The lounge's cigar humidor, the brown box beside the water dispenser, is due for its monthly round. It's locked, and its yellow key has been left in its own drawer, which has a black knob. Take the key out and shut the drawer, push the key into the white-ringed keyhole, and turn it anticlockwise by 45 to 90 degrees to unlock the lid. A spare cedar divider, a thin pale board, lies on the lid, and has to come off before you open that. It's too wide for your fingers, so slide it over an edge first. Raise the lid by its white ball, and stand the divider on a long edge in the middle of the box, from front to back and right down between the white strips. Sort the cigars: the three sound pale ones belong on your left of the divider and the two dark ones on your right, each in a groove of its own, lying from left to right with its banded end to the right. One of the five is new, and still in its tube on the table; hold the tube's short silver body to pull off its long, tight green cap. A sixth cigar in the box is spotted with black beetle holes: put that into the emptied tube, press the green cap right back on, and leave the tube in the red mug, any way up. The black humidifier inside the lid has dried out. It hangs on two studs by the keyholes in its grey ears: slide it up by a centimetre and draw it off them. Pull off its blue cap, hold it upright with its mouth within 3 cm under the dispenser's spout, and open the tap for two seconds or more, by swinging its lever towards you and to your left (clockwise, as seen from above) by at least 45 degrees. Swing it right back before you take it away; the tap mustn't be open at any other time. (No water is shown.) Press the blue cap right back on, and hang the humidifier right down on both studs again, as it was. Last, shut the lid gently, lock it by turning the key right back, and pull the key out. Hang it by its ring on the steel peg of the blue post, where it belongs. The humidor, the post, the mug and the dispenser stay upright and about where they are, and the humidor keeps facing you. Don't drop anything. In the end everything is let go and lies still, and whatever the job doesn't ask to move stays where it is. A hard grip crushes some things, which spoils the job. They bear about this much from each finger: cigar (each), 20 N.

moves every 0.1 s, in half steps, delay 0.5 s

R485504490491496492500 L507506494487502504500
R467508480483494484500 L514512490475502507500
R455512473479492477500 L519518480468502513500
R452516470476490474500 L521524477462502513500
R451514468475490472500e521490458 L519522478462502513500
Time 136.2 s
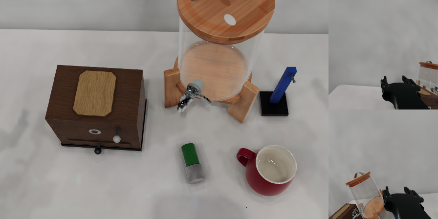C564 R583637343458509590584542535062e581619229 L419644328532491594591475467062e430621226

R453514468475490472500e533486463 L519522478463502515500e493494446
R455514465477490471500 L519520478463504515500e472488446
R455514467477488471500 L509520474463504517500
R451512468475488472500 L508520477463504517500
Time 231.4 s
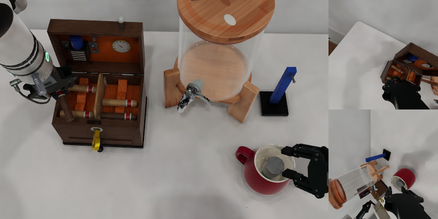C564 R556663306435558549536580452040e613594214 L452655336501597522599495516014e418575277

R500500500563442453500 L501496504502596520500
R501502498563442451500 L501496502502596520500
R500502500565442450500 L521498507504562515500
R498500501565440450500 L545500510507530509500
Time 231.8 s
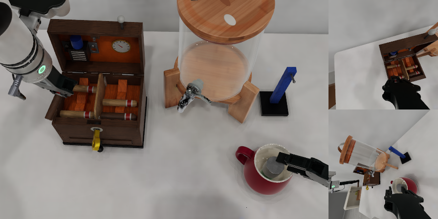C564 R556663306435558549572567516040e609598213 L453655336500598522584512447014e417573278

R473494506534456467500 L568502514506528507500
R448486515505470482500e514498554 L573504514506532507500
R431478522499470484500 L572504513506530507500e551514517
R431480522499470484500 L565506510504528507500e549514513
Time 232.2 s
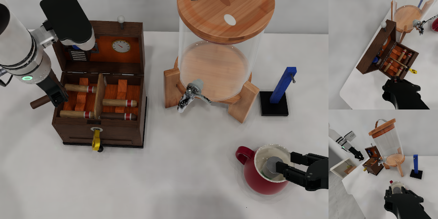C564 R556663305435559549569517571040e608601215 L454655337500597523542521412013e419572279

R446486515500476485500 L550504507504520505500
R448486515500476485500 L550502508504520505500
R440486517498472484500 L555504511504524507500
R447482517499476488500 L552502508506520505500
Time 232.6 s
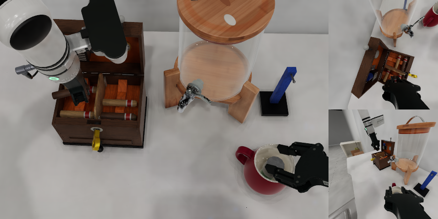C564 R546661308434565538552503585040e609601223 L467656339500596527522526406013e427573282

R449484519500476485500 L543502506505518503500
R445486518498474484500 L538502508503518503500
R449484517501478487500 L535502507503514503500
R452486516499480488500 L521500502502506501500
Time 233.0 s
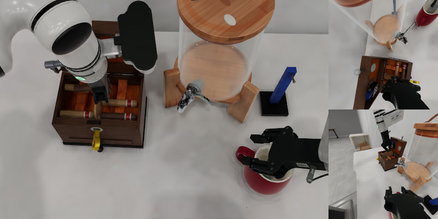C564 R534657311435571526538501593040e609598240 L477657341500596529507529405013e434574284

R453490511497478488500 L506498500
R452484516499480490500
R463488510500486492500
R471492508500488494500
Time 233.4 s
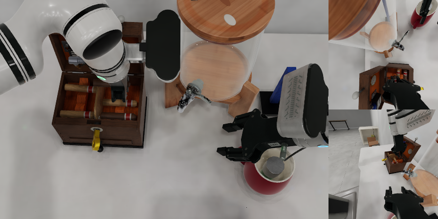C564 R525655314438576517525499597040e605595255 L483657342501595531497531405013e439574284

R477496507498490494500
R480496504498492494500
R482496503499492496500
R484496502499494496500
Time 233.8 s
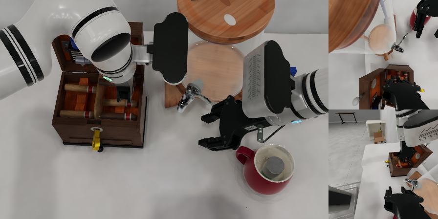C564 R516652317442581507512499599040e598590268 L484657342501595532496532405013e440574284

R487496504499494496500
R487496504501494496500
R488498503
R494500500
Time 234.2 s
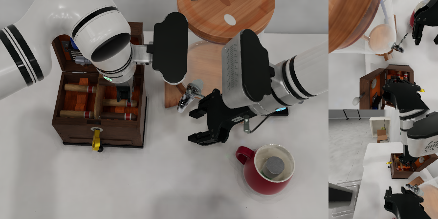C564 R513652318444583503506500600040e593588274 L484657342501595532496532405013e440574284

hold
hold
hold
L500520506
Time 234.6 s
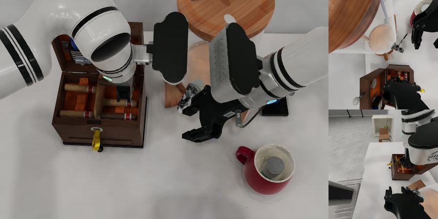C564 R510651318446584502503500600040e590587276 L484657342501595532496532405013e440574284

L499540511498502501500
L501550510
L505550509
L504538505
L503528503
L501522504
